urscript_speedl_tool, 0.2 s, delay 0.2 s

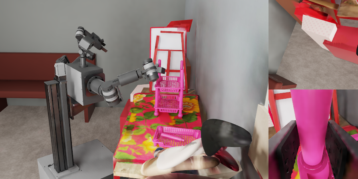R 207 643 2203, 40 38 84, 90 0 -43, 24. L -274 509 2530, 62 63 48, 25 42 -87, 86. Base. Head -47 33. Camera 947, 0 34 94, 100 0 0

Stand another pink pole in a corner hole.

speedl(in_tool([-0.011, 0.002, 0.002, 0.02, 0.00, 0.01]), a=5) # right
rq_move(199) # right
speedl(in_tool([0.000, 0.000, 0.000, 0.00, 0.00, 0.00]), a=5) # left
rq_move(0) # left
set_base([0.000, 0.000, 0.00])
set_head([0.00, 0.00])
